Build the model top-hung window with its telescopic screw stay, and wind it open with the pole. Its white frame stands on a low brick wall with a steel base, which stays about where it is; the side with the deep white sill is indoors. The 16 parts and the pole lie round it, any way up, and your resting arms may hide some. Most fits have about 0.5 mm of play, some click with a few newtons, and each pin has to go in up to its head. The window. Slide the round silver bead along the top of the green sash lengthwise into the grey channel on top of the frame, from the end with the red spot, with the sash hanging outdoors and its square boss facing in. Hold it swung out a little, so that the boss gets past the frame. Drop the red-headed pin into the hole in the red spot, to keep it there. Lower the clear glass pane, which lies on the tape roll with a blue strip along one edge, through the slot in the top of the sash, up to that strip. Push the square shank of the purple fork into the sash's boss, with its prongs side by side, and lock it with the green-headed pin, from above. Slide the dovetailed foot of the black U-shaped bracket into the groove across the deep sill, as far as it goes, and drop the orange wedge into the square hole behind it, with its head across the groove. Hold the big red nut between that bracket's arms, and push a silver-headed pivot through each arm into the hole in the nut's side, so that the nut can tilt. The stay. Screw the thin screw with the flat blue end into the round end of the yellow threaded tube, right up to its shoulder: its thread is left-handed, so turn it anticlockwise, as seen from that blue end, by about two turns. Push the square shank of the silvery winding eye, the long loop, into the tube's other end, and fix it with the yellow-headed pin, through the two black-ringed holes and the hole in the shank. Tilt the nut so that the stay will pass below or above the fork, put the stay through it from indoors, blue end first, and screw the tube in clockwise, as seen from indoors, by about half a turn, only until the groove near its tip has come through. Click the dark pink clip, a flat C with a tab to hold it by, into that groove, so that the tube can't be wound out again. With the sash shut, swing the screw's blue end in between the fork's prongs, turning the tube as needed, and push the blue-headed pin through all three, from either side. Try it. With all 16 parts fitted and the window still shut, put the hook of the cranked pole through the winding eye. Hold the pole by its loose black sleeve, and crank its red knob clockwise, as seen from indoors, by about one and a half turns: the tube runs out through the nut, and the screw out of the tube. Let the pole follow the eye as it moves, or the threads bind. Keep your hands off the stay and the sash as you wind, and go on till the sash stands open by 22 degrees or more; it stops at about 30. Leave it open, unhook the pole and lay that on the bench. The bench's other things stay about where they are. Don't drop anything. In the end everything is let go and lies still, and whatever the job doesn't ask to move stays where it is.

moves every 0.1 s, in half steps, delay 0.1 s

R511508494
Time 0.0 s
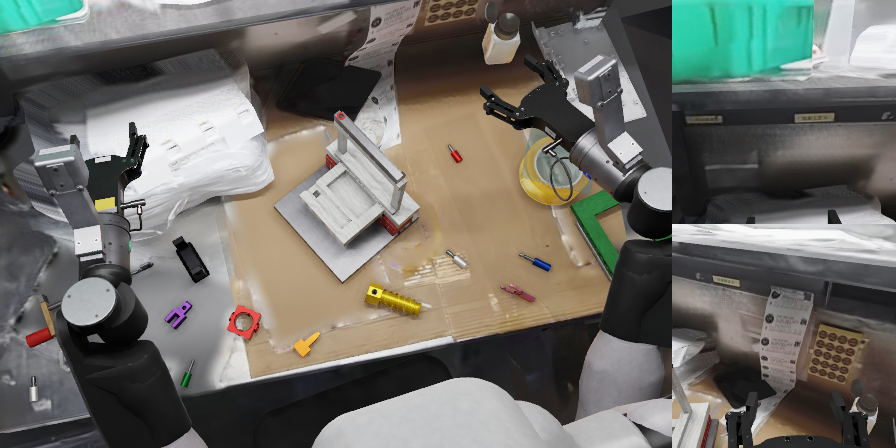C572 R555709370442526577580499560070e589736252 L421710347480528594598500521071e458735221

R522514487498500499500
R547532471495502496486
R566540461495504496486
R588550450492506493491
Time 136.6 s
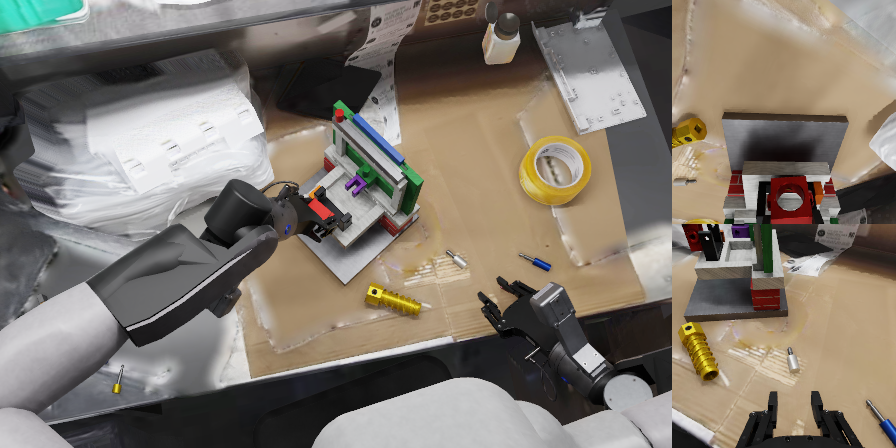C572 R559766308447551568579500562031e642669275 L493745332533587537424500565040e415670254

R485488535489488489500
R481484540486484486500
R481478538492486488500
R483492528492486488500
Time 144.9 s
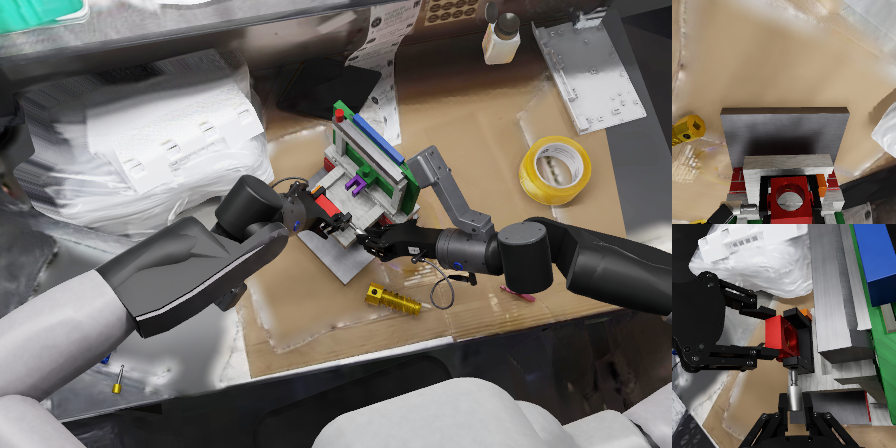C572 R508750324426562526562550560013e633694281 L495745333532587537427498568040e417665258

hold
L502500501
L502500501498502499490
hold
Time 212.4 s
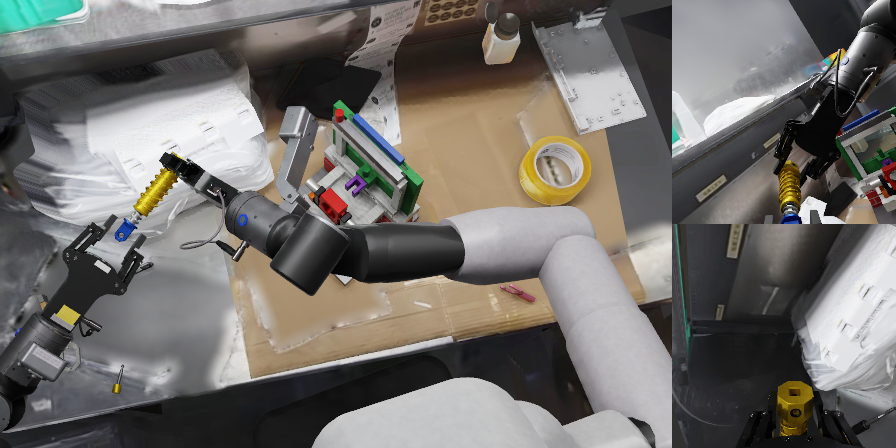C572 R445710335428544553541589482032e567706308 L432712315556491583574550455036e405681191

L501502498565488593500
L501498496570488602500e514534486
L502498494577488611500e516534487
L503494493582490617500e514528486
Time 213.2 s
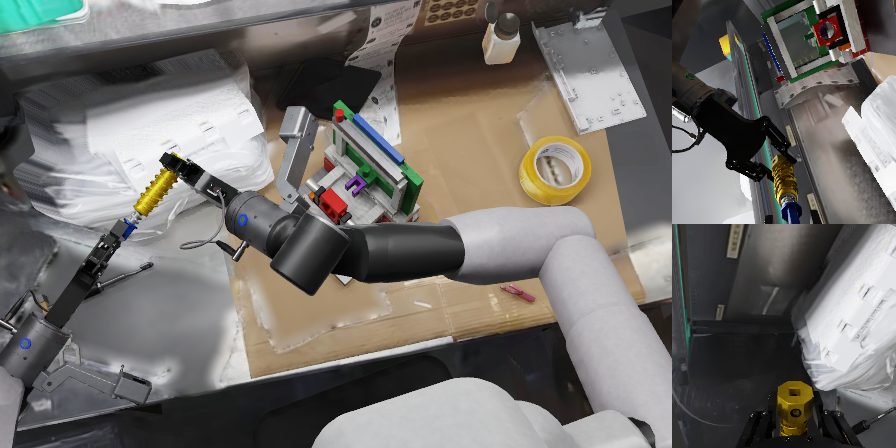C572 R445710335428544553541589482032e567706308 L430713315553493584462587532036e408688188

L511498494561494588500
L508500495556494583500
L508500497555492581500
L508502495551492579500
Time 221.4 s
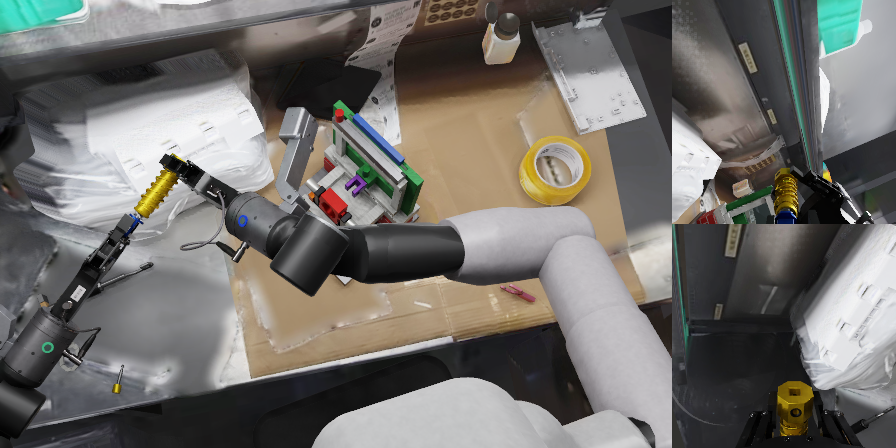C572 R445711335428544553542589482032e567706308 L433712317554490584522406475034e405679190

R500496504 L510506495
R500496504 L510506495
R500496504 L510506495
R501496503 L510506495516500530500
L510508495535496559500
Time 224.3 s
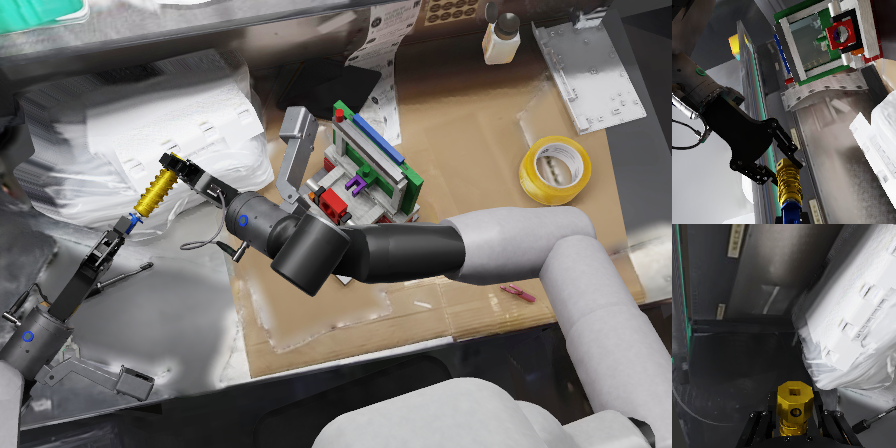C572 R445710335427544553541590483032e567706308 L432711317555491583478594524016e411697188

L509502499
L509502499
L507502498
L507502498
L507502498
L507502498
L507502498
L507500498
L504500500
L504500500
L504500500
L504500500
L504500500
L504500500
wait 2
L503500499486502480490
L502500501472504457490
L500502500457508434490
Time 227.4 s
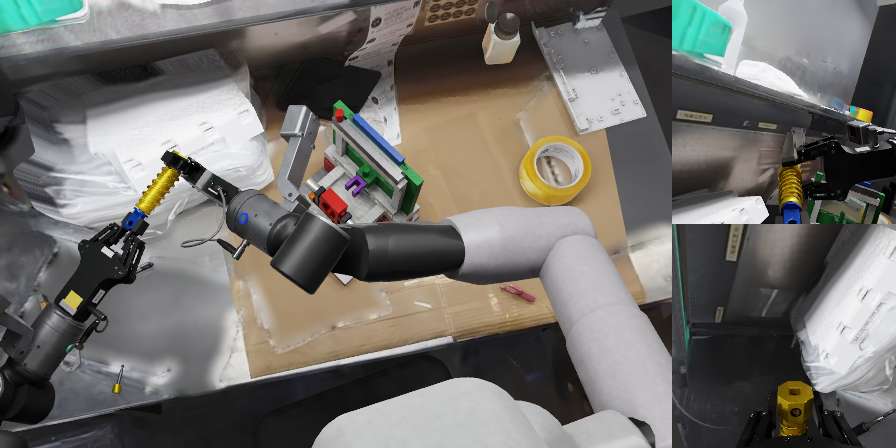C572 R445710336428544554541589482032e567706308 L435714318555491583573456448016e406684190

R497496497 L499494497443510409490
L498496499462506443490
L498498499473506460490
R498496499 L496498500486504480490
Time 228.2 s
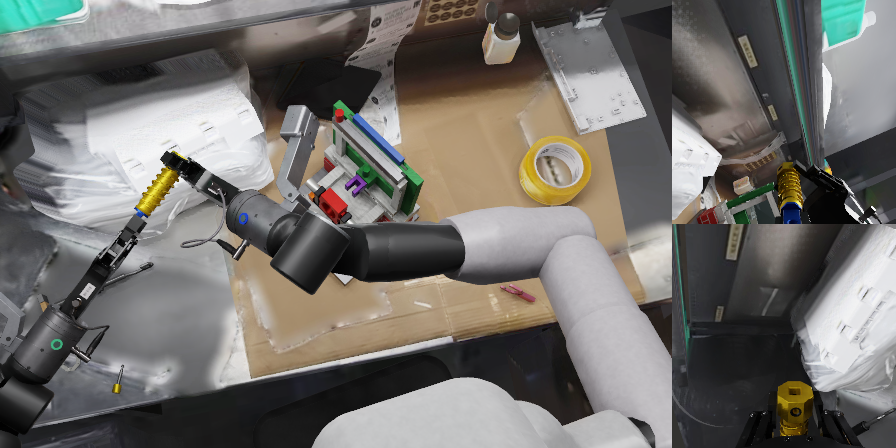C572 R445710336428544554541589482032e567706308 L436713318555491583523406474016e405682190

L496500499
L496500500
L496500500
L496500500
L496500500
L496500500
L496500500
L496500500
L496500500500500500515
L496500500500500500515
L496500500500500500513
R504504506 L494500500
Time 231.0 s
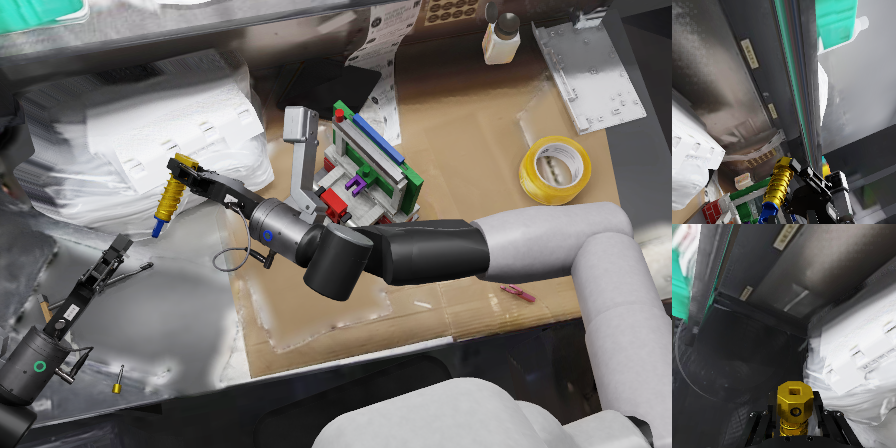C572 R447713335418526551544586527032e580704310 L431713311555490583522406474030e405675188

R512540453550448481490 L461526479503502510500
R513522466551450479490e548468510 L443538470504502517500
R512514479551452479490e536462512 L434544466505502519500
R511502494551454479490 L467548447520508525520
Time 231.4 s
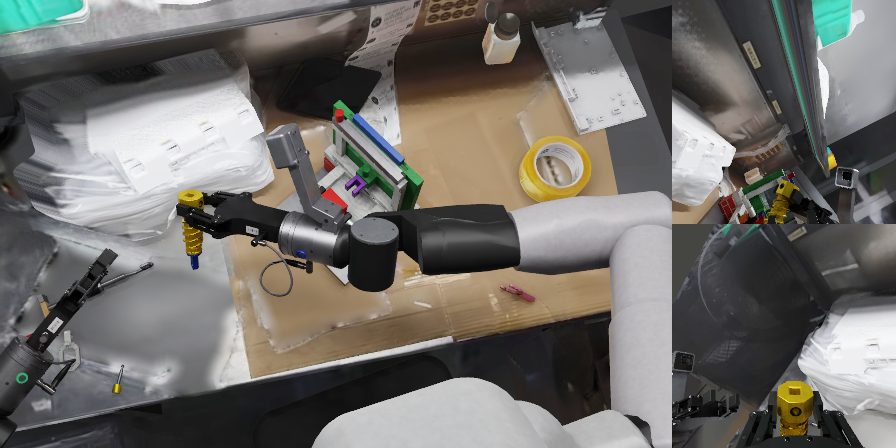C572 R448719325407523529537565566032e590700311 L426717307558492581528409471030e405676188

R512498502554454476490 L506546429533514530520
R513498505552454471490 L512554423538508536513
R516504502551454468490 L498556426540498541500
R519508490543452465490e486440520 L487556433534486541500e511512476
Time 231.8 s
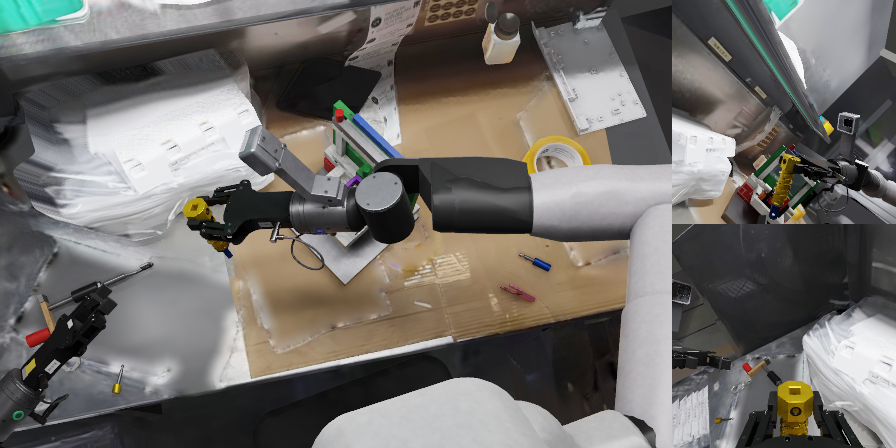C572 R451722322407536503513526596032e592687316 L424727293565488575548430447049e406681187

R521516480536452462490e473444520 L482554440528478539500e510502474
R514510463519456467490 L477552442517470539500
R512506451509460471490 L474554445511464538500
R506500455503472480490 L478554446501462537500
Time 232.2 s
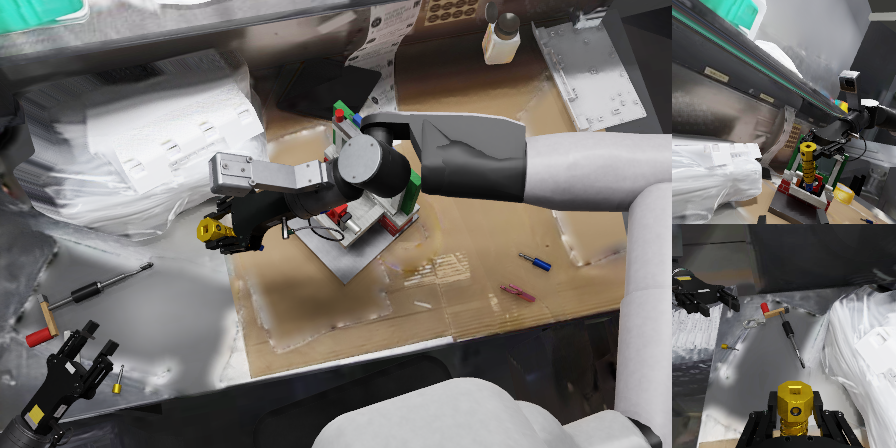C572 R455726315421559482483507598032e588676319 L419736282554490583575460447049e407679183

R502496467499484487490 L476554450493460534500
R501496481498492493490 L479548455487464529500
R500496496 L481544461484470524500
L482538468483474521500
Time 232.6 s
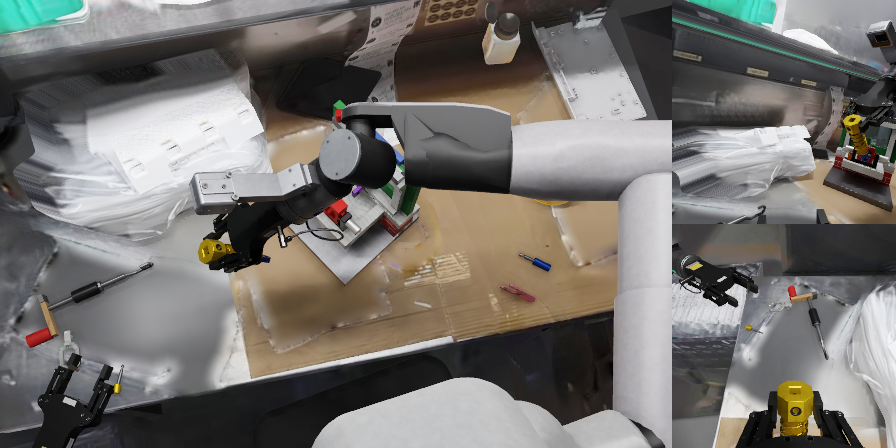C572 R456726310429565474473509596032e583672321 L413746274529504595594480472049e405671184

L478536472482474519500
L477536476481474516500
L474536477479476516500
L464546478473474515500
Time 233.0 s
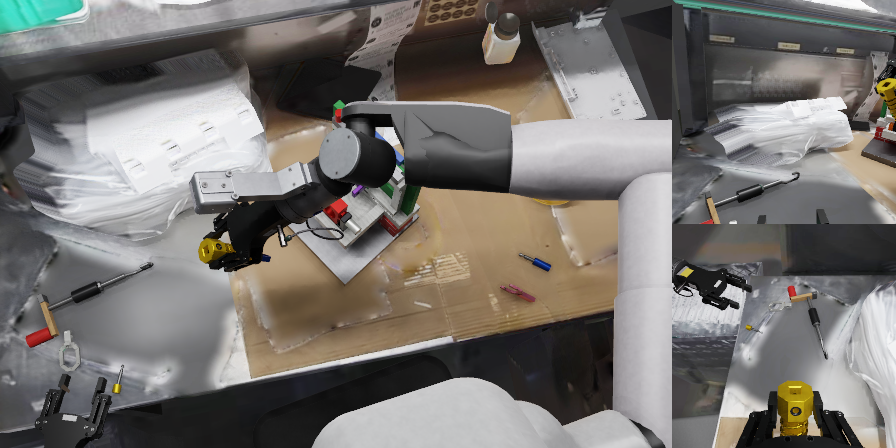C572 R456726310429565474473509596032e583672321 L408753269509519598599491493049e404666186

L453560478468470518500
L449562487479482511500
L449560498493496502500
L451544505
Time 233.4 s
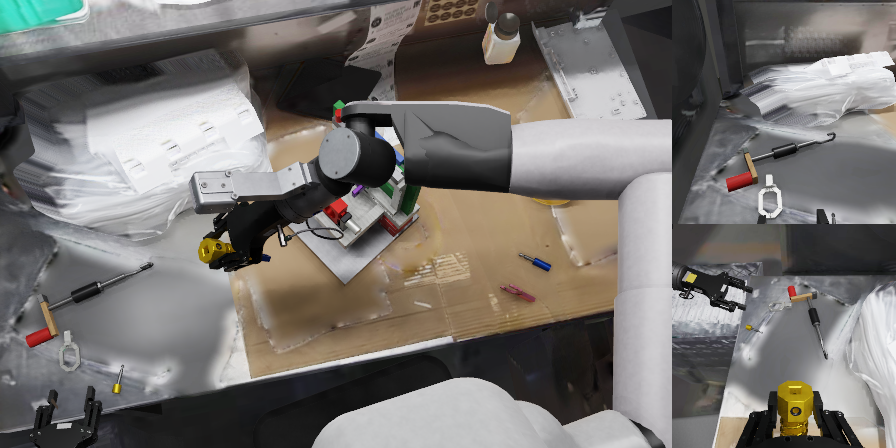C572 R456726310429566474473509596032e583672321 L401764266493535593600499508049e404665187

L460528508
L478512507
L488502504
L495500502
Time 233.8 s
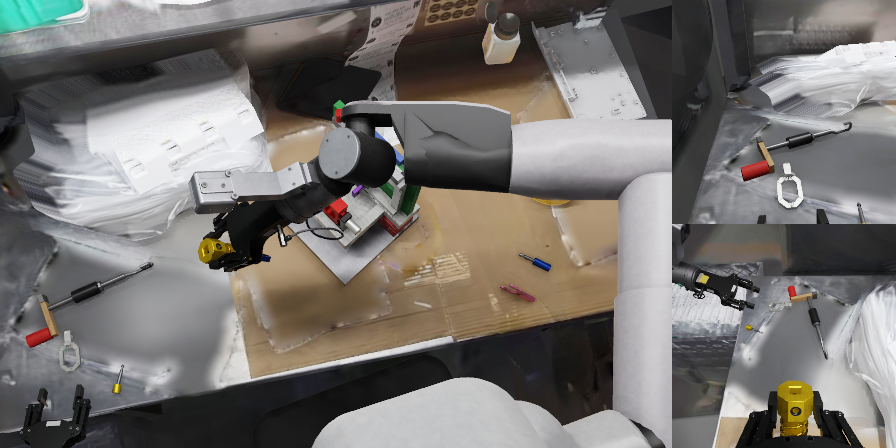C572 R456726310429566474473509596032e583672321 L394771267492535593600499508049e406673183

L495500502
L496500500
L496498500
L496500500
L496500500
L496500500
L496498500
L496498500
hold
L497502507
L497504514499498502500
L497510531500494500500
L499512542498494499500
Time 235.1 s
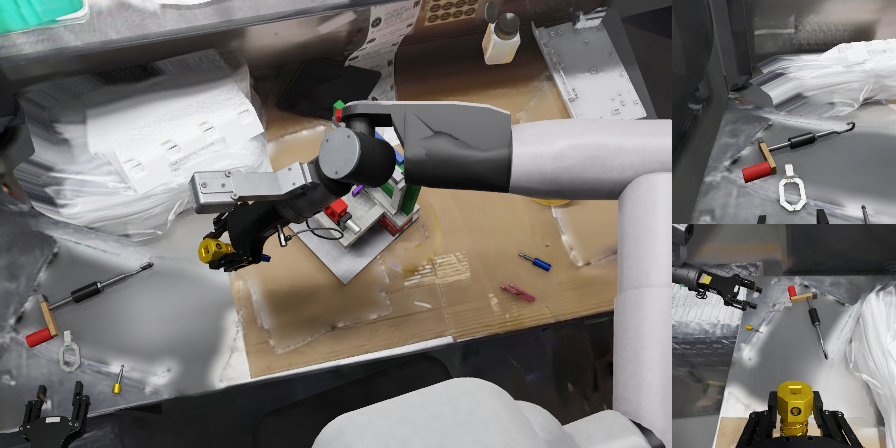C572 R456726310429566474473509596032e583672321 L394772268491536593600500510049e406674182

L500506532
L497502529503496499500
L498508527
L497508529500496500500
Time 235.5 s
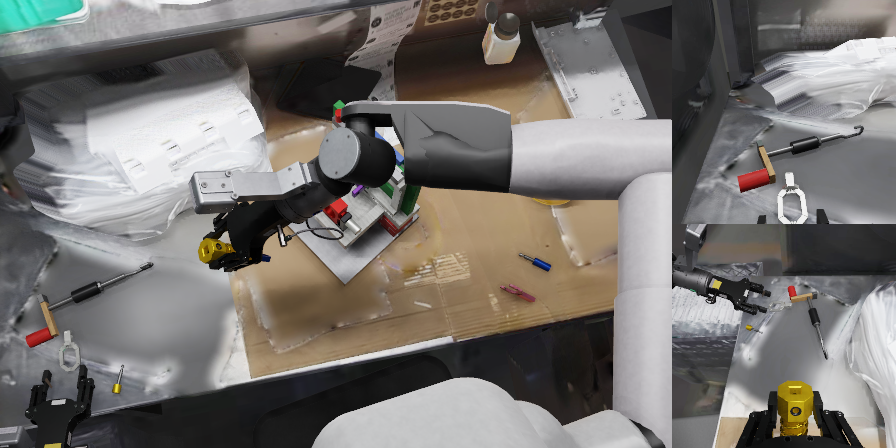C572 R456726310429566474473509596032e583672321 L394774275489536593599499512049e408678181

L495504518
L497502514
L497504514
L496504516
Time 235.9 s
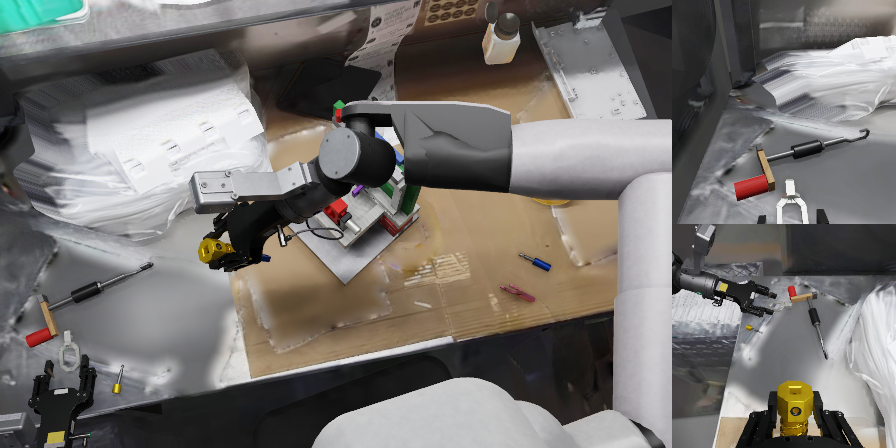C572 R456726310429566474473509596032e583672321 L393775278488537592599499514049e408681181

L496502509
L496502509
L498504512
L498502512
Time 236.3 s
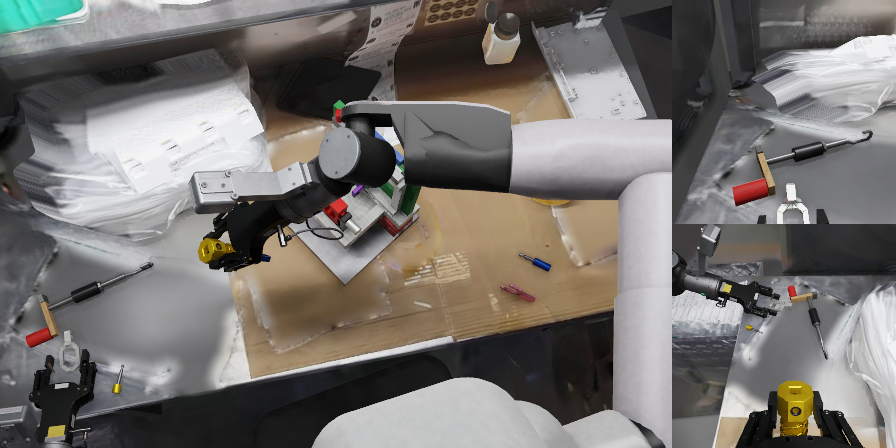C572 R456726310429566474473509596032e583672321 L393776280487537592599499514049e409683181

L497502507
L499502504500500500460
L499500502500500500460
L499500502500500500463
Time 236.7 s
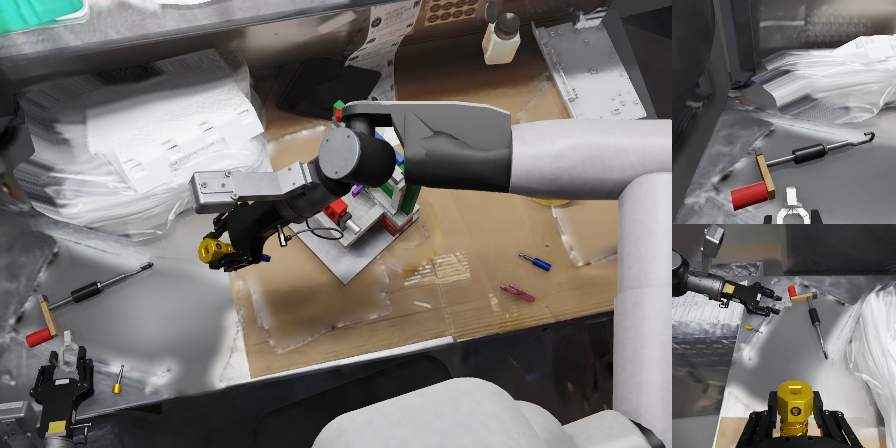C572 R456726310429566474473509596032e583672321 L393776282487536592599499514035e409684181

L500500500500500500470
L500500500500500500470
L500500500500500500470
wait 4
L500496500
L500492500
L498484499
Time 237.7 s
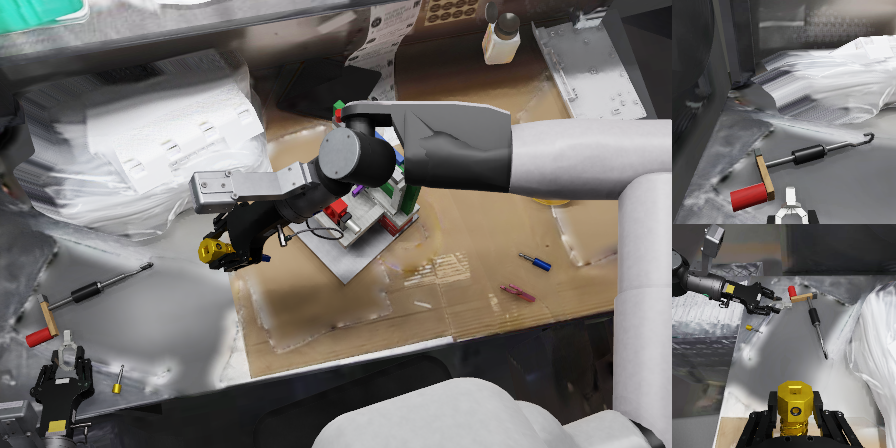C572 R456726310429566474473509596032e583672321 L393776282488536592599499514032e409684181

L498478499
L502468501501506509490
L507464503501512515490
L522438510502528533490
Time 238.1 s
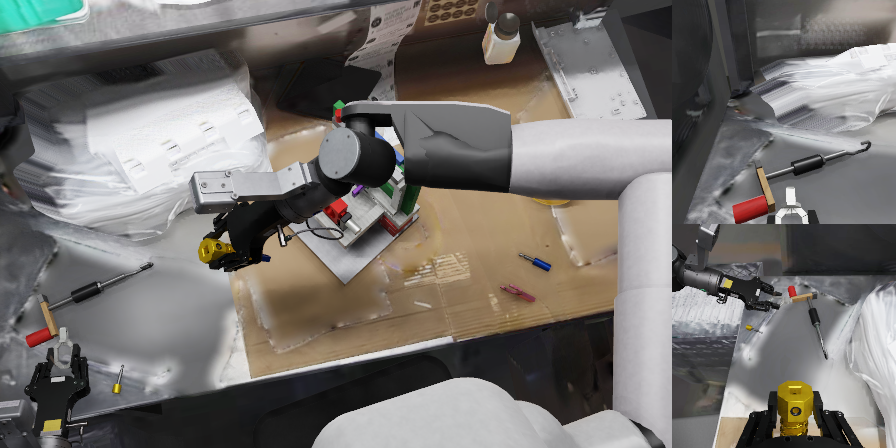C572 R456726310429566474473509596032e583672321 L393770282489535593599503511032e407678182

L536412518505542549490
L543404523505548553490
L548410525505548555490
L551414528504548557490
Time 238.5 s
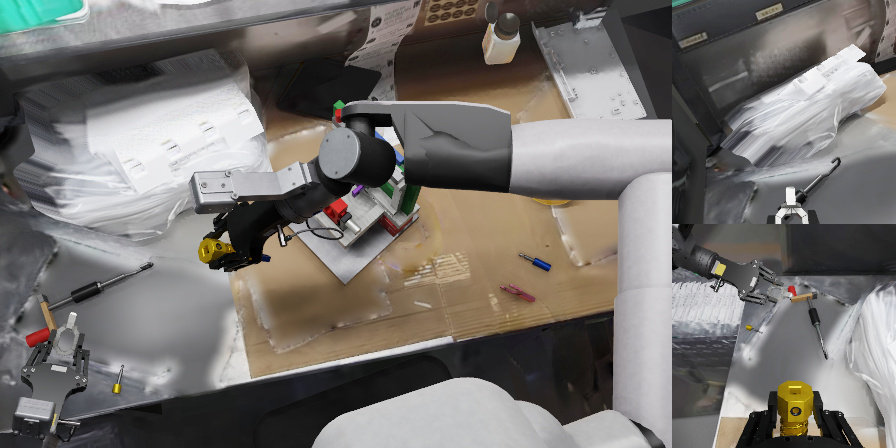C572 R456726310429566474473509596032e583672321 L401754286505531595592536483032e404664187

L552416531506550558490
L554418533506550556490
L553420535506548556490
L557424537508548557490
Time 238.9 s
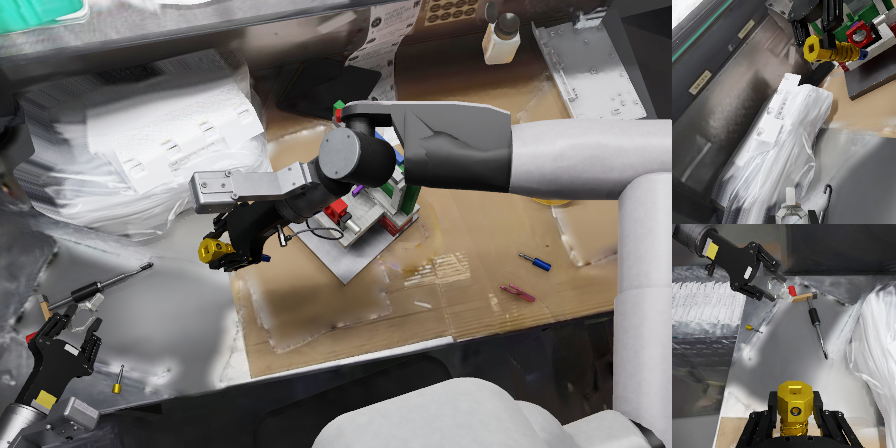C572 R456726310429566474473509596032e583672321 L412738292526535590558569457032e404648193

L558426537508550557490
L561430536508550557490
L561434536508550559490e518470481
L566442536508548557490e511492470
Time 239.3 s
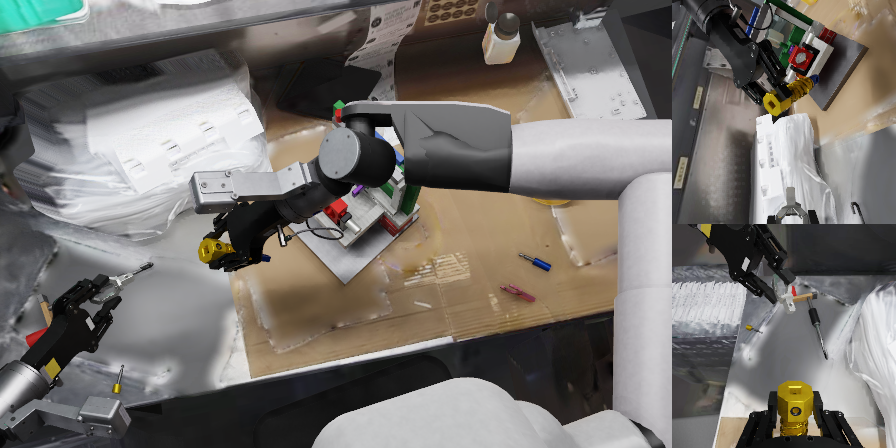C572 R456726310429566474473509596032e583672321 L425726298541546579507585447032e408636196

L565436542511548556490
L570448540509550555490
L572462536509550555490e487532501
L567484528508542546490e477552504
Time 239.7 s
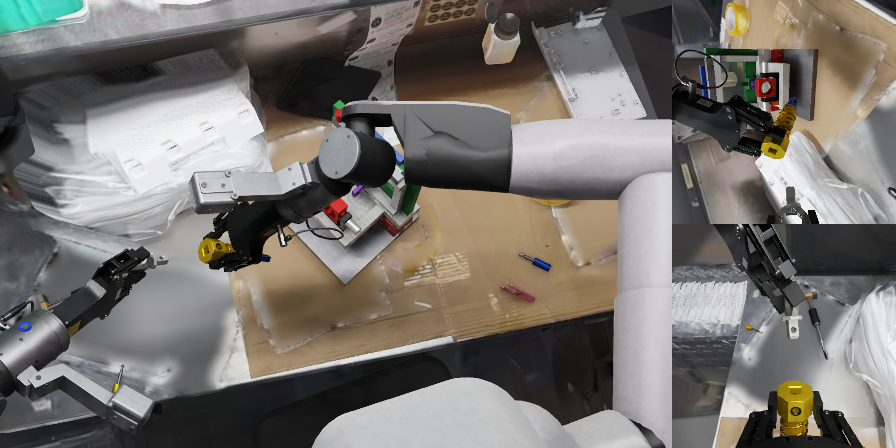C572 R456726310429566474473509596032e583672321 L436717304545558568462581456032e409634194

L563488526508536535490
L546504515503524525490
L529512507501514515490e488518519
L513512499500506506490e489528502
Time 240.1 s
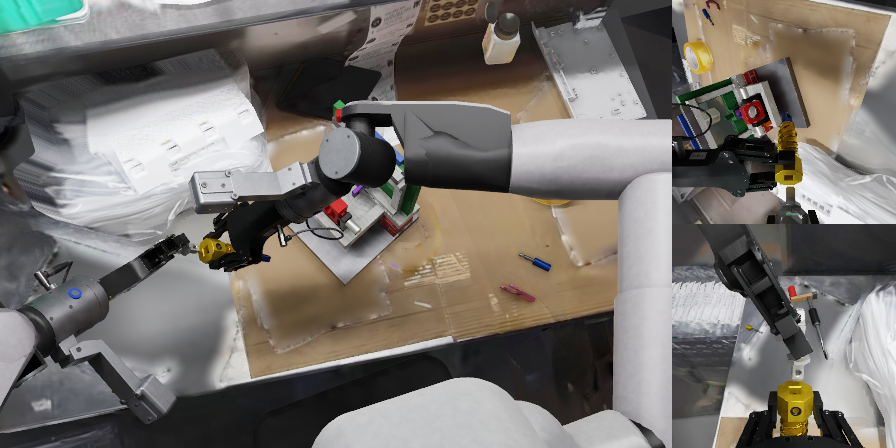C572 R456726310429566474473509596032e583672321 L448716309542569559430566473032e406639198

L508502501
hold
hold
hold
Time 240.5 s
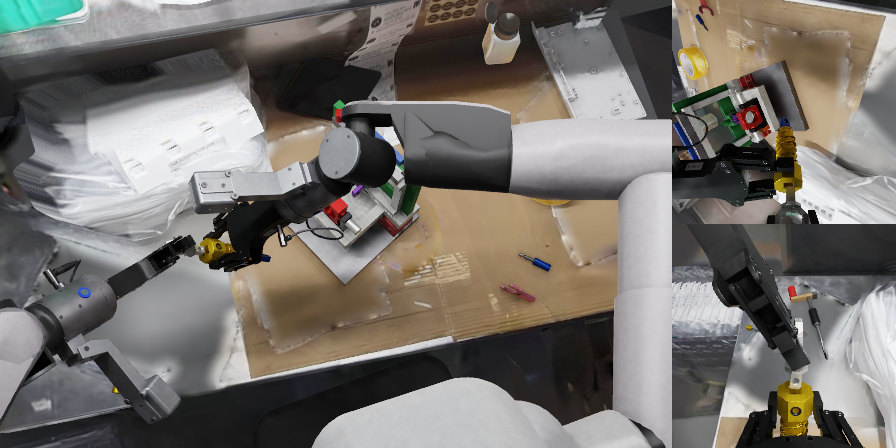C572 R456726310429566474473509596032e583672321 L449716309543569558429565474032e405642198

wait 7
L502500501503498497490
L504502500e492532486
L506504500e494532489
L506504500
L504506500
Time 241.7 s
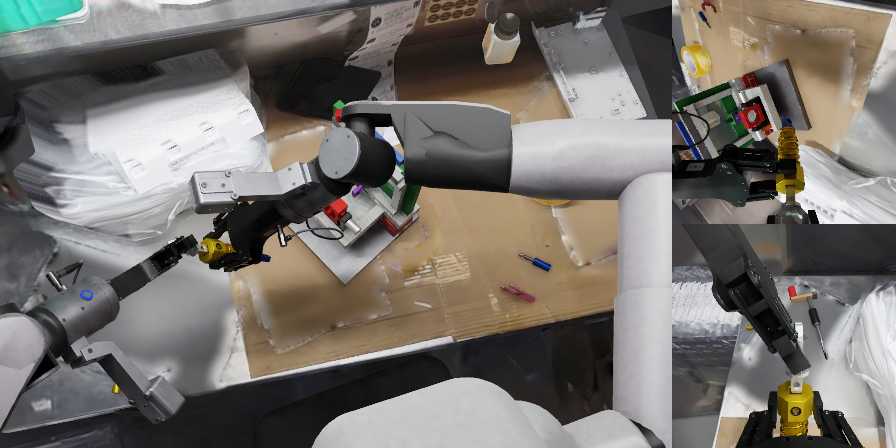C572 R456726310429566474473509596032e583672321 L450717309543568560430567475032e404646196

L503504499
hold
hold
Le497512497
Le497512497
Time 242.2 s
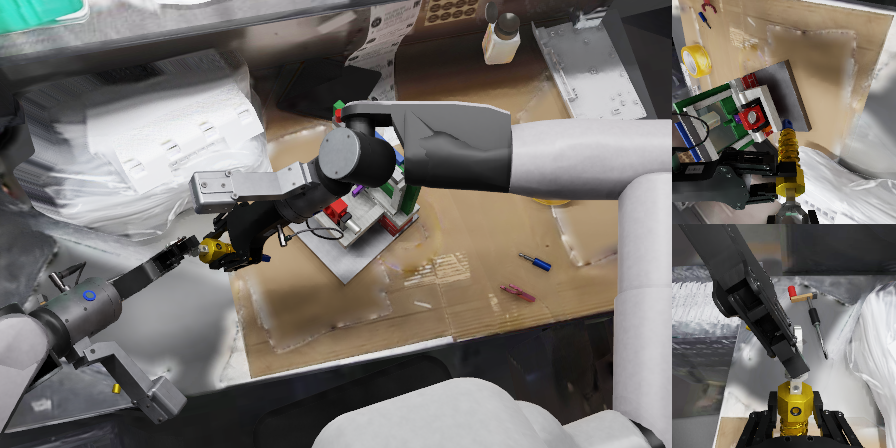C572 R456726310429566474473509596032e583672321 L450717309543568560430567475032e404646196

hold
hold
hold
L502504501
L504506501
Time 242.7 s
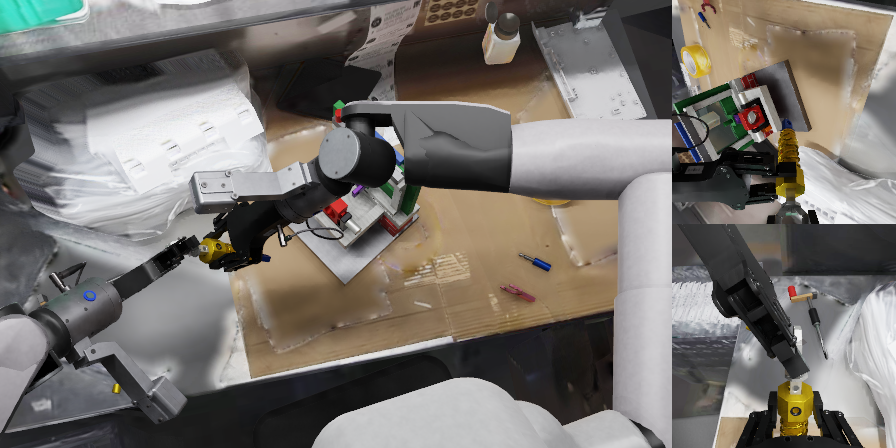C572 R456726310429566474473509596032e583672321 L450717309543568560430567475032e404648196

L506508500
L508508501
L510510502
L510510502e496508505
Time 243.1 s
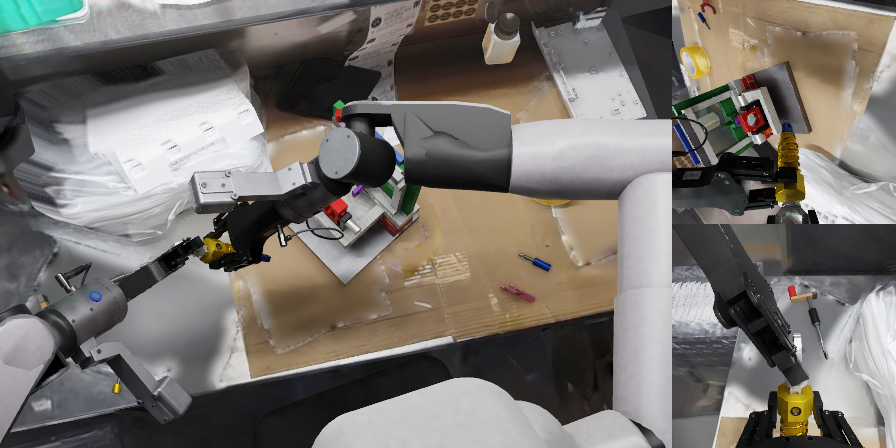C572 R456726310429566474473509596032e583672321 L452719309543568560430567475032e403647197

L508510501e497512503
L506508500
L504506500
L504504500
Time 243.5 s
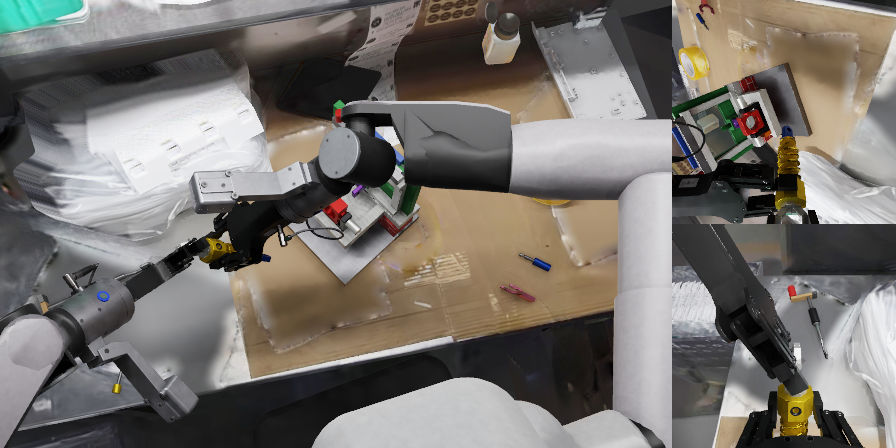C572 R456726310429566474473509596032e583672321 L453721310543568560430567475032e403648198

L504502500
hold
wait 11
L503502499500500500514
L503502499500500500509
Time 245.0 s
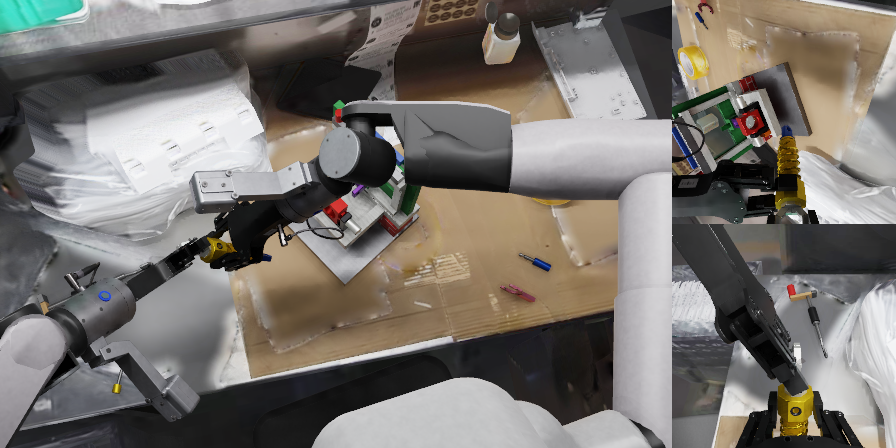C572 R456726310429566474473509596032e583672321 L453721310543568560430566475032e403648198

L503502497500500500508
R505510504
R505510504 L496500500
R503506503 L495498502
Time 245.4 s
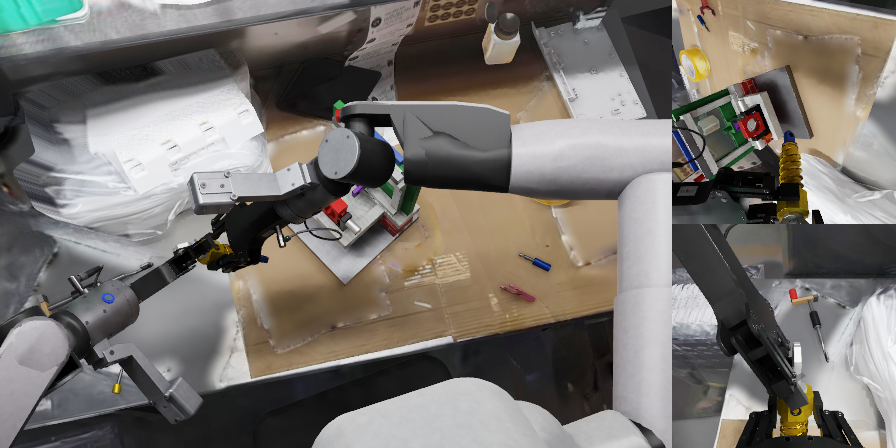C572 R456725309429565474473509596032e583672321 L454721309543568559430567475040e403648198

R503506503 L490494498
R503506503 L488488493
R503506503 L482476485
R501504503 L479466477
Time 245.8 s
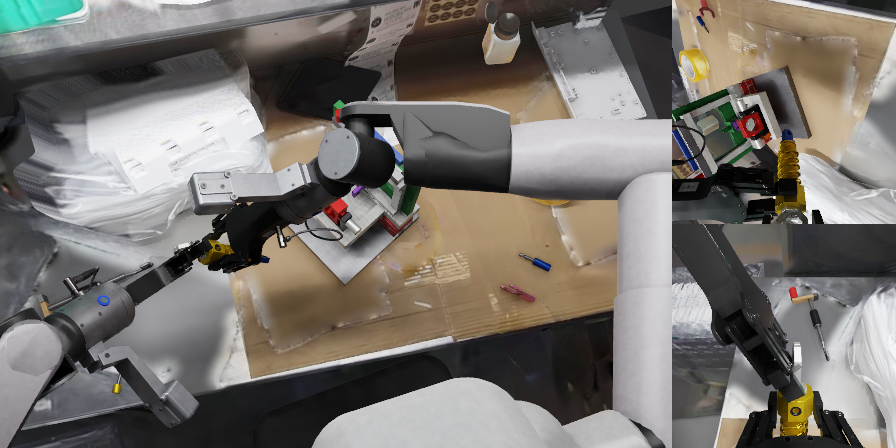C572 R456725309429565474473509596032e583672321 L453720308543569559430566474040e403651196

R505500508496502500490 L485472490
R510498512493504502490 L494480504
R527488519476508506490 L497494503
R542480518460508508490 L497498503
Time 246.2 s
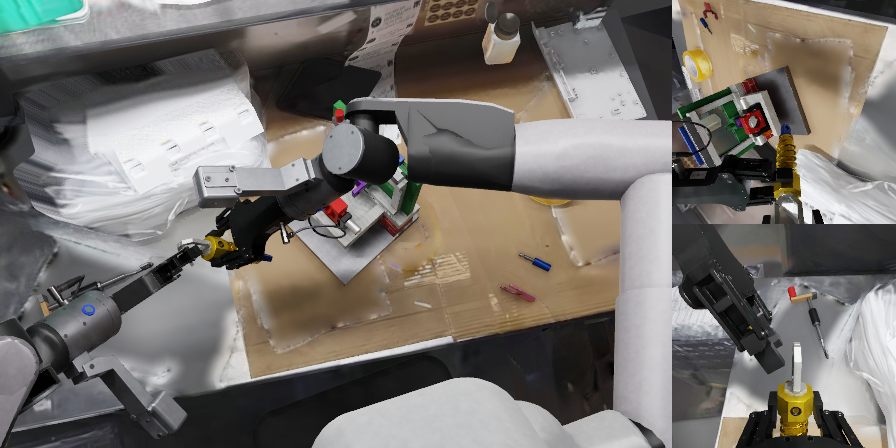C572 R458725310428563472474514596032e585672320 L451716305543568560430566475040e403660189

R567464511445508509490
R582448493436506512490
R583436474443502510490 L496500500
R575434454452494507490e566520472 L496500500
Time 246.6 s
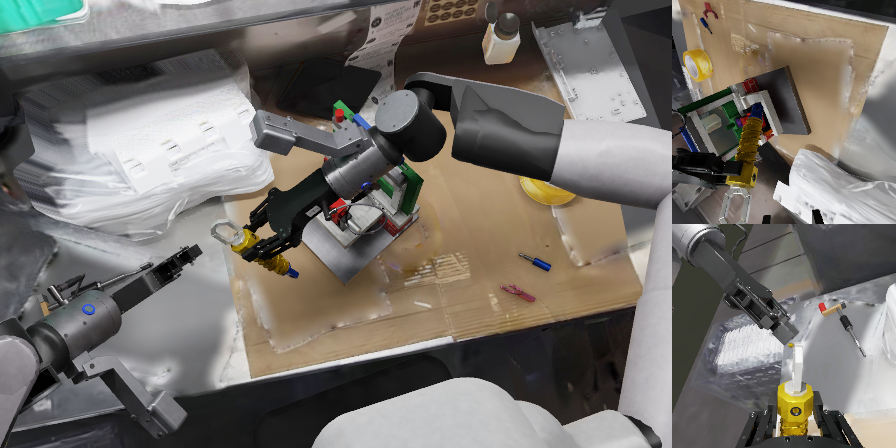C572 R471716309423543453475548584032e597676317 L451716305543568560430566475040e404660189

R554438448462490505490e543518478 L479506505496488488500
R539450453468490505490 L462512509490476475500
R520470469478494507490 L439528509486464458490
R509484488483498506490 L426538504484456447490
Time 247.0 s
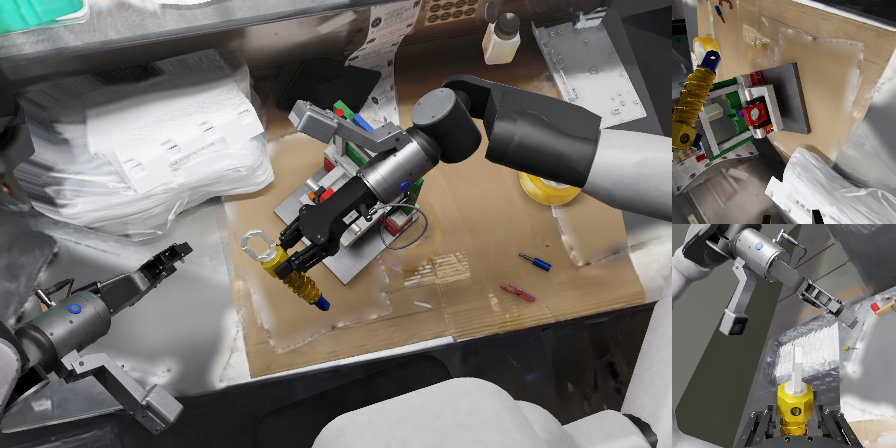C572 R480705300425527440469565569032e605678313 L448717306544566561438571467040e404663188

R503494497490500503490 L424550492481454439493
L425556484481454439500e528570466
L428568470481456439500
L434574460481456437500
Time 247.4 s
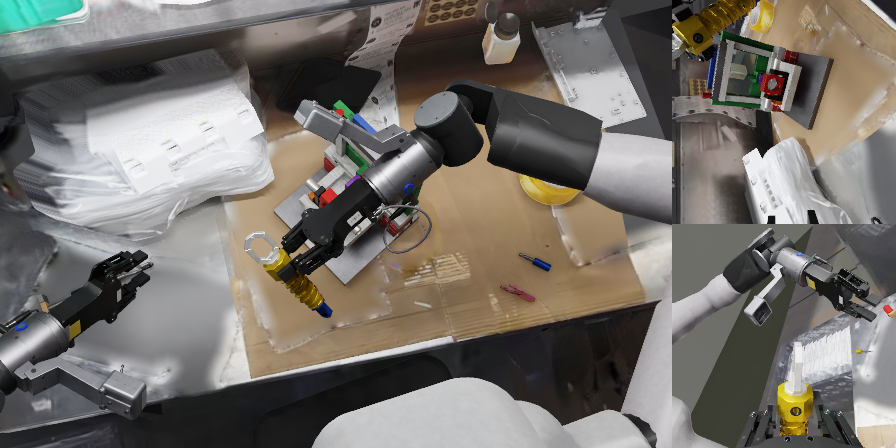C572 R481703299425521438467569564032e606679313 L433727304550553568491582444031e409681180

L440580449482458435500
L444584440485458434500
L450590429486458435500
L457594422486458435500
